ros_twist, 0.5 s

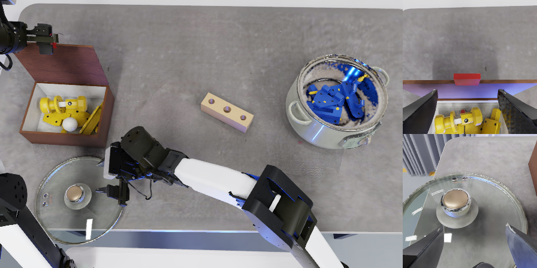R 237 246 90, -8 85 -52, 100 7 -4, 61. L 492 371 293, 63 -3 -77, -4 -100 0, 61. Camera 2 1 882, 41 0 -91, 1 -100 1

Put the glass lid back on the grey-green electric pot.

right_twist: {linear: {x: -0.022, y: 0.025, z: -0.022}, angular: {x: 0.01, y: -0.04, z: 0.06}}
right_gripper: {position: 0.062}
left_twist: {linear: {x: 0.000, y: 0.000, z: 0.000}, angular: {x: 0.00, y: 0.00, z: 0.00}}
left_gripper: {position: 0.062}
